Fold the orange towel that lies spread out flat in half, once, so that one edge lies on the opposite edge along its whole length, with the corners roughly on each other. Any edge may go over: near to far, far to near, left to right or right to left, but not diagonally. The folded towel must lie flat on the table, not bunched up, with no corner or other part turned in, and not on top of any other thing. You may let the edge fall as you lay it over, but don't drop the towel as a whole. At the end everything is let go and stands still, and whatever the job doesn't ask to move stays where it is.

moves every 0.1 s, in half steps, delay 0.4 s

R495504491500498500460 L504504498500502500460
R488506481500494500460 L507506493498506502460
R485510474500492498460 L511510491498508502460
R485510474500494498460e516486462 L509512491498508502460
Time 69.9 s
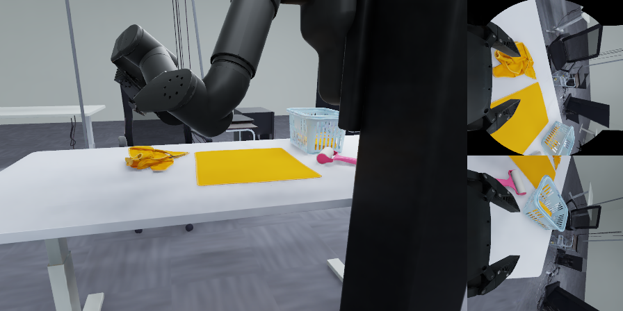C516 R652535547453560564581502558108e650522432 L441535497514560579599498485108e484515386

R485510472498494500462e519482459 L509512489496506500464
R488512469498492496473 L509512489496506500474
R487510473500494496484 L509510491498508502486
R487508475500494500495 L509510491498508502495
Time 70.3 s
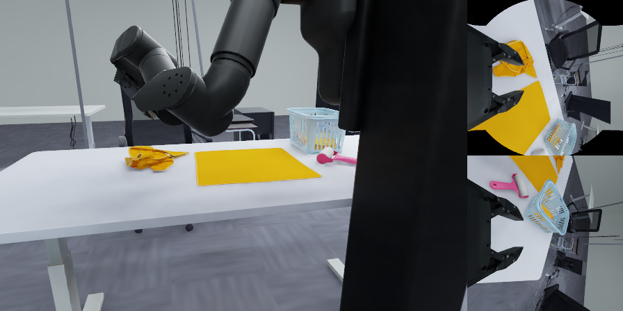C516 R650536544450560563579501561068e649522429 L442536496516560578598499481068e484514385

R483508478500494500500e518482468 L509512491496506502500
R483510478498494498500e526476467 L509512491496506502500
R483512474498492496500 L511510491498508502500
R481508476500492498500 L511510491498508502500
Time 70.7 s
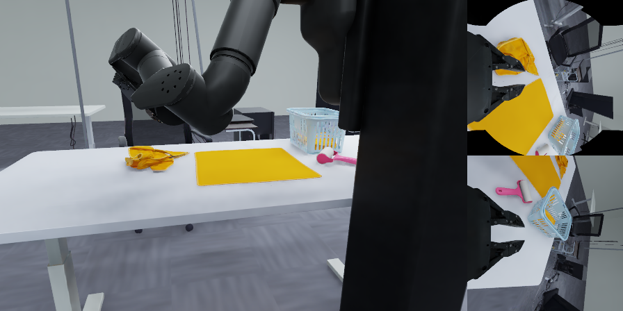C516 R647538538448561560576501565037e651519422 L444537495519561577597500476038e484513383

R479508476500494500500 L509512491496508500500
R479508476498494500500e521476469 L509512491496508500500
R477508477498492498500e528472468 L509510491498508502500
R483510474498492496500 L509510491498506502500
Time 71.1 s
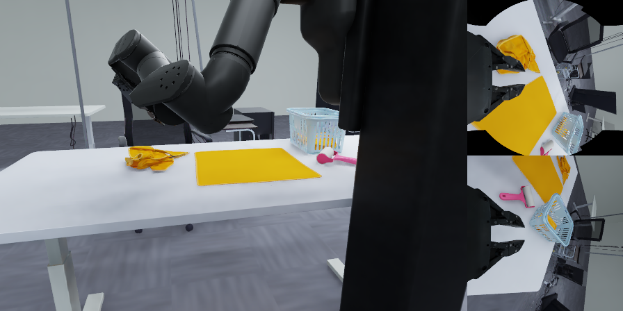C516 R644540534446561558573500568037e654516417 L446539493522563575596501471037e484512381

R479508478500492498500 L509512491496506502500
R479508478500494498500 L511512491496508502500
R477508479500494498500e521474475 L511510491498508502500
R477506479500492500500e527468475 L509510489498506500500
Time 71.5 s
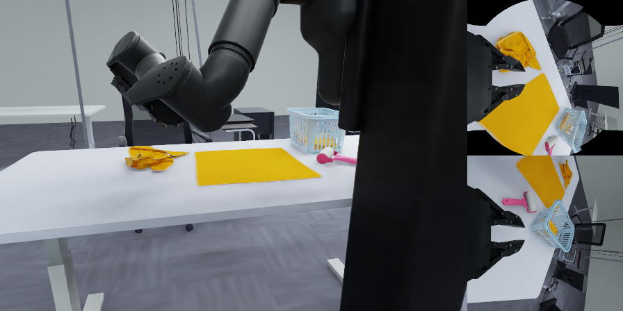C516 R640541530444562555570500571037e656513412 L448541491525564573594502466037e483511379

R479510474498490498500 L511512489498506500500
R477510479498492498500 L511512491496508502500
R476506481500494498500 L511512491496508502500
R480506480500494498500e520474481 L509510491498508502500
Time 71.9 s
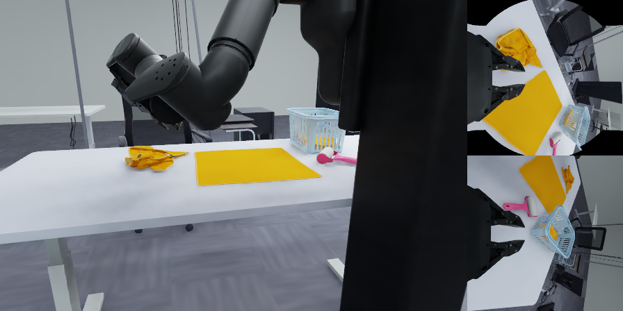C516 R635542526442562553567499574037e657510408 L450542490528565571592503461037e483510378

R478506481500494498500e526470483 L509510491498506500500
R477508479498492498500 L509510491496506500500
R473506479498492500500 L511510491496508502500
R476506481500492498500 L511510491498508502500
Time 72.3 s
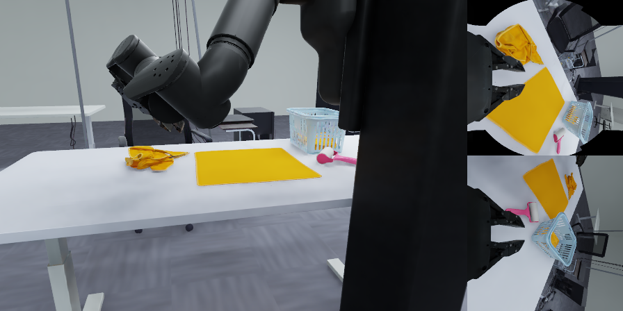C516 R631543522440563549563499578037e659507405 L452544488530566568590503457037e483509377

R476506481500492498500e519476490 L511512491498508502500
R476506481500492498500e523472491 L509512489498508502500
R475508477500492498500 L509512489496508502500
R475506479500492500500 L509510491496506502500
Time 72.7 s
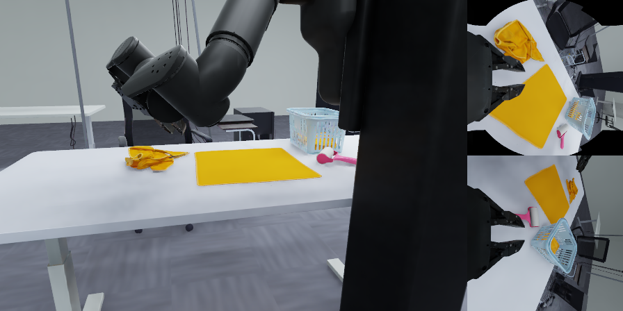C516 R626545519438564546559499580037e662503402 L454546487533568566588504452037e482508376

R476506483498494500500 L511510493498506500500
R476506483498494498500e518482498 L511510491498508500500
R474506483500492498500e520478500 L511510491496508502500
R473508479500492498500 L511510491496508502500
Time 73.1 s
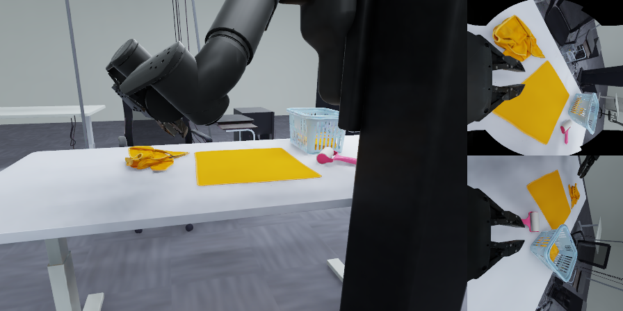C516 R622546515436564543555498583037e665499400 L455548485535569563585505448037e482507374

R474506481500492498500 L513510490498508502500
R474504481500492500500 L509510491498508502500
R474506483500492500500 L509510489498508502500
R476506483498494498500 L509510491498506502500
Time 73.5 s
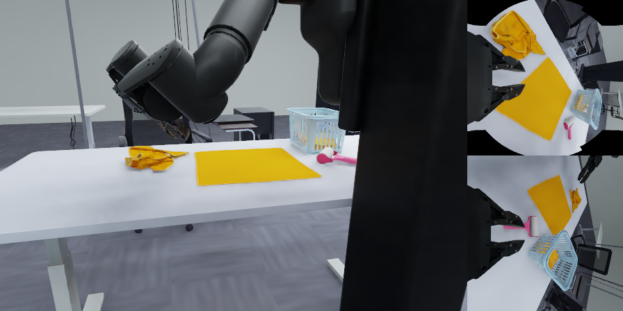C516 R617547512435565540552498586037e667496400 L457549484537570560582505443037e481506374

R474504483500494498500 L511510491496506500500
R474504483500492498500 L511510491496508500500
R474506483500492500500e515490506 L511510491498508502500
R474506483500492500500 L511512491498506502500
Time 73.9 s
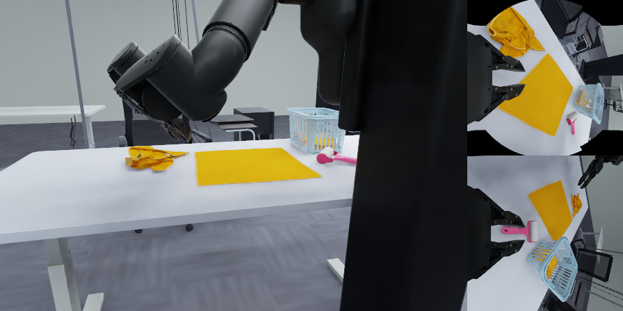C516 R612548509434565537547499588037e667495399 L459551482539571558579506439037e481505373

R474508481498492498500 L511510491498506502500
R472506483500492498500 L511510491496508502500
R472504483500492500500 L511510489496508502500
R474504483500494500500 L509510491498508500500
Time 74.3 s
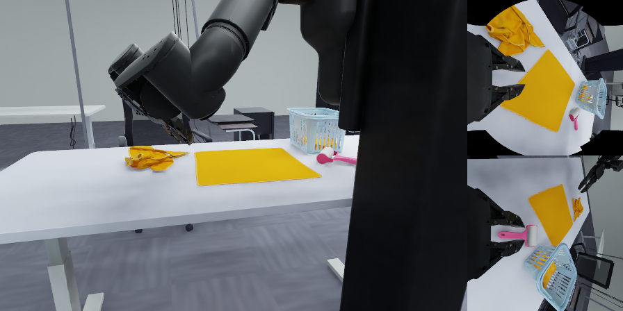C516 R607549506433566534543498590037e669494400 L461552480541573555576506435037e480504372

R476504485500494498500 L509510491498508500500
R474506483500492498500 L509510491498506502500
R472506485500492500500 L511510491496508502500
R472504485500492500500 L513510490496508502500
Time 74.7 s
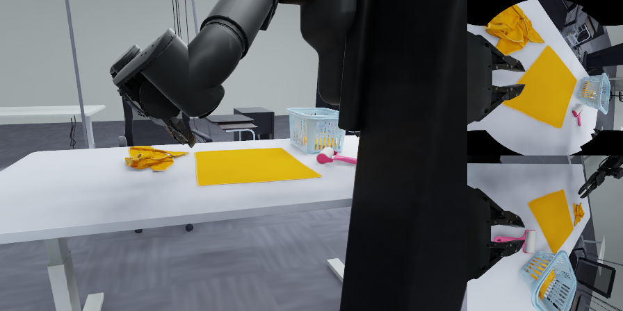C516 R602550503432566530539498592037e671493401 L463554479543574552573506431037e480503371

R472504487500492500500 L511508491498508502500
R472504487500492498500 L511510491498508500500
R472504487500492498500 L511510491498508500500
R472502487500494500500 L511510491498506502500
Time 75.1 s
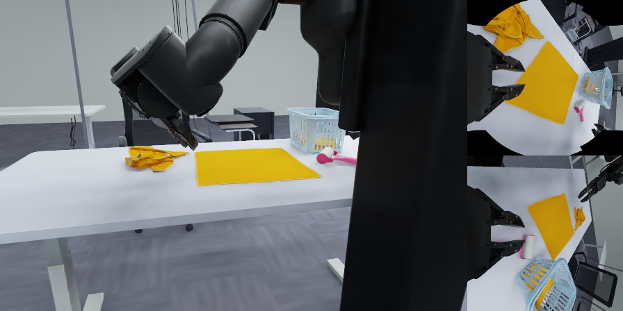C516 R597552499431567527535498594037e672493402 L465556477545575548569506428037e479502371

R474504487500494500500 L511510491496506502500
R474504487500492500500 L511508491498508502500
R472504487502492500500 L511508491498508502500
R472506487502494498500 L511510489496508502500
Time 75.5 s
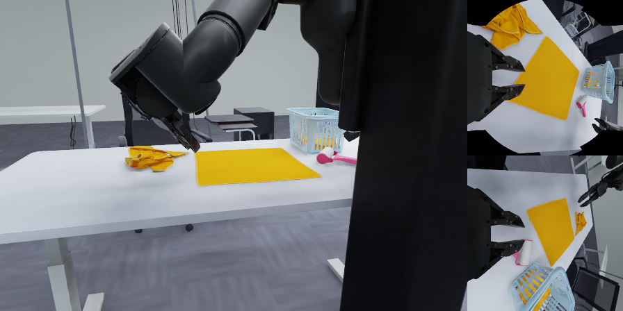C516 R592553497430568523530499595037e673493404 L467557476546576545565506424037e478501371

R472504485500492498500 L511510491496508502500
R470502487500492500500 L511508493498508502500
R472504487500492500500e495514511 L513510490498508500500
R474504487500494500500e493514509 L511510491498508500500
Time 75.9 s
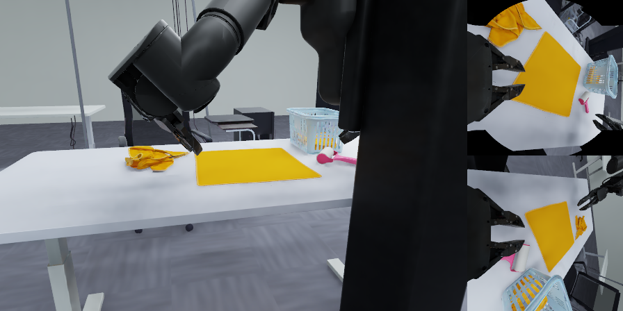C516 R587555494430568520526498597037e674494407 L469559474547577542561506421037e478501370

R473504489500494500500 L509510491496506502500
R473506489500494500500 L509508491496506502500
R473504489502492500500 L513508490498508502500
R474506487500492498500 L513510490498508502500
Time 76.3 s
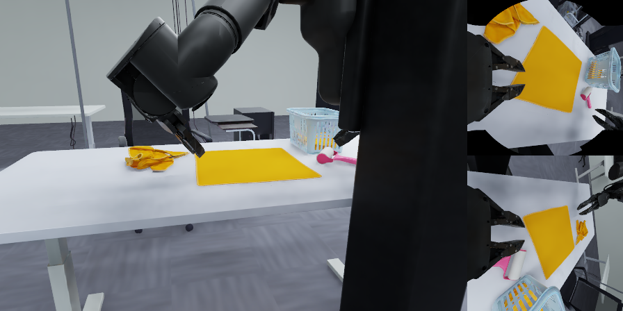C516 R582556491429569516521498598037e674496410 L471560473548578539557505418037e477500370

R474508487500492498500 L511510489498508502500
R472506487500492500500 L511508491498508502500
R475508489500494500500 L511510491496508502500
R477508491500494498500 L511508491496508500500
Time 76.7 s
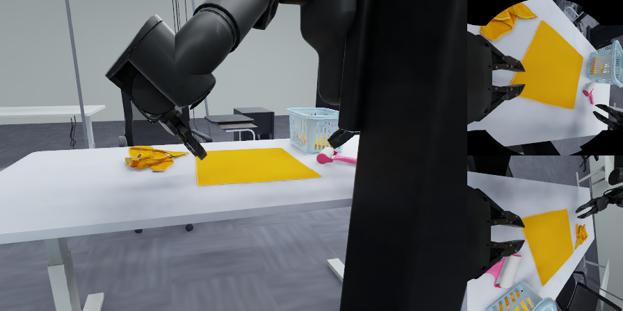C516 R577557488429569513516499599037e674499412 L473562471549580535553505415037e476499370

R475508489500494498500 L511508491498508500500
R474508487502492500500e487518512 L511508491498506502500
R474508487500492500500e487518510 L511510491498506502500
R472508487498494500500 L511508493498508502500
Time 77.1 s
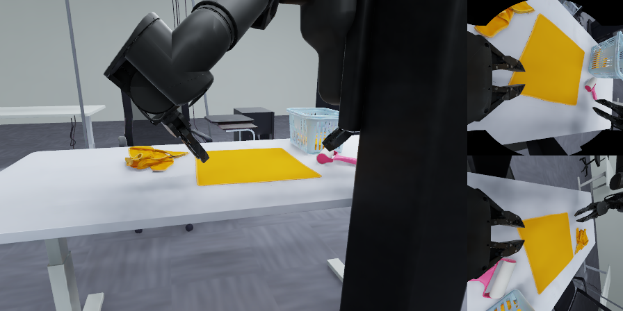C516 R572559486429570509512499599037e674501416 L475563470549581532548505413037e476498370

R473508489500494500500 L511510491498508502500
R472508487500492500500 L511510491498508502500
R475510489500492498500 L511510491496508502500
R477508491502494498500 L509508491496508502500
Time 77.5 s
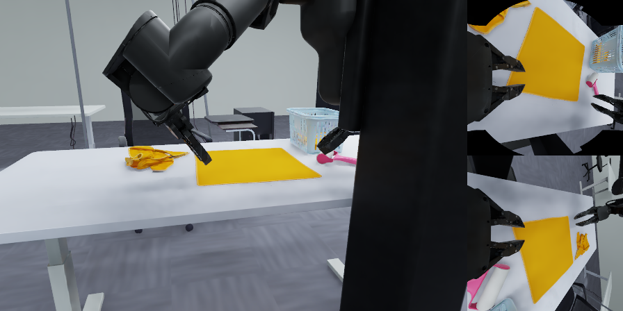C516 R567560483429571505507499600037e672504419 L477565468550582528544504410037e475498370

R476508489500494500500 L511506491498508500500
R474510487500494500500 L513508490498508500500
R475512489500494498500 L511510491498506502500
R473510489500492498500 L511508491498508502500
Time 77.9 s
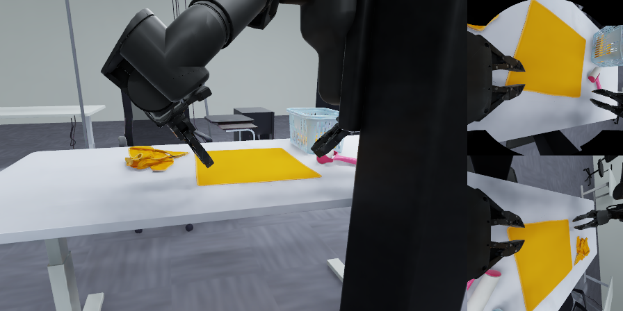C516 R562562480430571502502499600037e670508422 L479566466550583524539504408037e474497370

R473510489500492500500 L513508490498508502500
R475510489500494500500e481516508 L513508490496508502500
R475510489500494500500 L513508490498508500500
R475508489500494500500 L511506493498508502500
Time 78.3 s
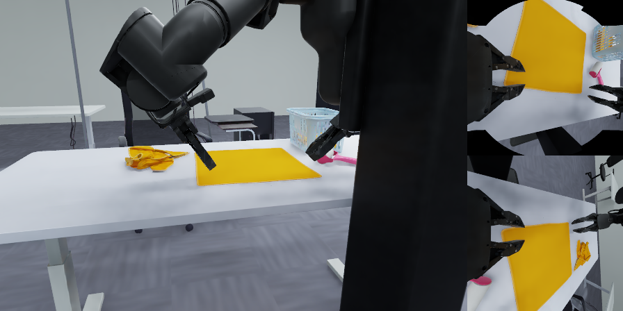C516 R558564478430572499498499600037e668510425 L481568465550584522535503406037e473496370

R479510490500494498500 L509508493498506502500
R481510490500494498500 L509506493498506500500
R481508492 L507506493498506500500
R483508494500496500500 L507506493
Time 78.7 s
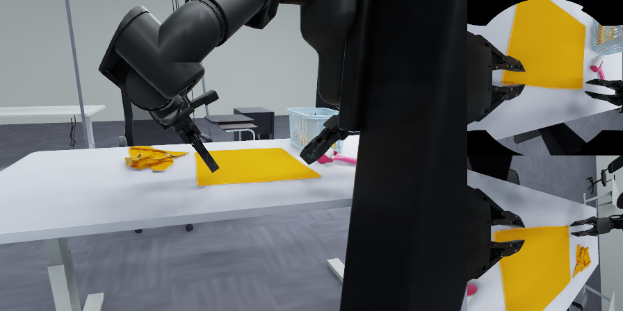C516 R552566475431572495493499600037e664513427 L483569463550585517529502404037e472496371

R485508496 L507504495498504502500
R488506497500496500500 L507504495
R487506495 L505504495498504500500
R490504497502496500500 L505504495
